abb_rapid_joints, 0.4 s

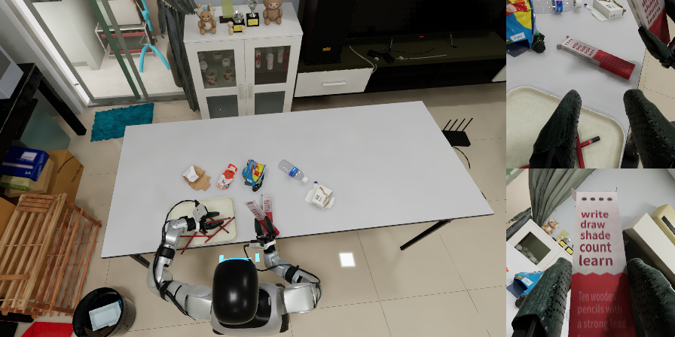R joints -15 -22 53 11 -25 -3 -60, 317 -58 151, 85 22 47, -17 -73 66, 42. L joints -39 68 -29 8 -53 24 -54, 330 118 149, 36 -84 -39, -89 -44 12, 33. Camera -101 -13 1185, 54 -2 -84, -3 -100 0
T_ROB_R: MoveAbsJ [-14.7,-21.8,53.0,11.0,-24.7,-3.3,-60.2], vmax, fine, tool0;
T_ROB_R: g_MoveTo 41.8;
T_ROB_L: MoveAbsJ [-38.6,67.5,-29.4,7.6,-52.9,23.8,-54.4], vmax, fine, tool0;
T_ROB_L: g_MoveTo 33.5;

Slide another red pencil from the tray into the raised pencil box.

T_ROB_R: g_MoveTo 0.0;
T_ROB_L: MoveAbsJ [-53.7,73.9,-45.6,0.0,-28.4,33.0,-62.6], vmax, fine, tool0;
T_ROB_L: g_MoveTo 33.9;
